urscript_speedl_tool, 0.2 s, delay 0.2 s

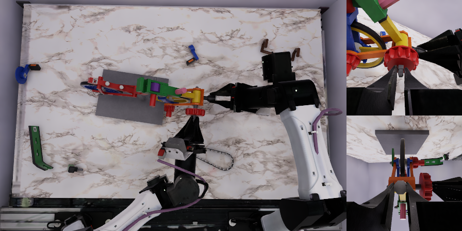R 132 683 107, -59 81 4, -8 -1 -100, 19. L 64 672 42, 7 0 100, 87 -49 -7, 8. Camera 853, 1 100 8, 100 -1 0

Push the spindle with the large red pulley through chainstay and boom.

speedl(in_tool([0.000, 0.000, 0.000, 0.00, 0.00, 0.00]), a=5) # right
rq_move(255) # right
speedl(in_tool([0.000, 0.000, 0.026, 0.00, 0.00, 0.00]), a=5) # left
rq_move(255) # left
